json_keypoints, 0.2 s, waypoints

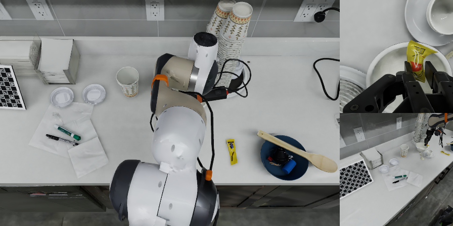R 686 -177 92, -1 1 -100, -19 98 1, 24. Camera 122 -73 1075, 46 -1 -89, 0 -100 1
{"arm": {"points": [687.9, -177.4, 211.5, 690.3, -198.3, 91.4, 682.0, -155.3, 91.7]}}

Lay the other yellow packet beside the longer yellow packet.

{"arm": {"points": [646.8, -197.9, 211.5, 648.5, -208.2, 91.5, 645.3, -188.3, 91.4]}}
